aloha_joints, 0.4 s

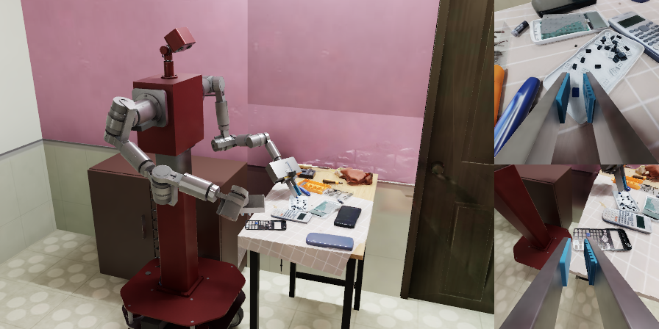R joints 158 -67 20 25 -59 93 -113, 423 -238 99, -21 76 -61, 95 30 4, 16. L joints -96 -89 128 -102 1 57 -7, 516 154 27, 63 -41 -66, -54 -84 0, 15. Camera 956 -1674 842, -32 88 -34, 94 35 0
[-1.672, -1.556, 2.231, -1.775, 0.017, 1.003, -0.119, 0.21, 2.757, -1.161, 0.355, 0.441, -1.028, 1.625, -1.969, 0.21]

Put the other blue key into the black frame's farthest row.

[-1.670, -1.554, 2.232, -1.763, 0.018, 0.989, -0.114, 0.19, 2.765, -1.171, 0.349, 0.417, -1.028, 1.631, -1.973, 0.18]
